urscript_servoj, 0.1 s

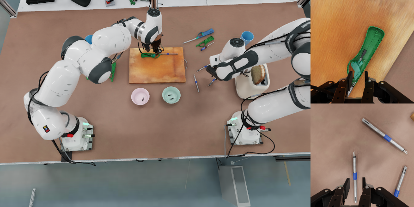R joints 15 -2 9 -166 2 163 -113, 313 -391 46, -1 0 -100, 69 72 0, 30. L joints -57 51 15 -78 -15 128 -153, 526 5 49, 1 -1 -100, 90 44 0, 29. Camera -230 25 1098, 33 0 -94, -4 -100 -1
servoj([0.2538, -0.0342, 0.1644, -2.8947, 0.0296, 2.8455, -1.9734]) # right
rq_move(169) # right
servoj([-0.9981, 0.8933, 0.2696, -1.3646, -0.2680, 2.2349, -2.6778]) # left
rq_move(171) # left

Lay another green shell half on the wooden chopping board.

rq_move(168) # right
servoj([-1.0041, 0.7750, 0.2756, -1.4766, -0.2494, 2.2183, -2.5367]) # left
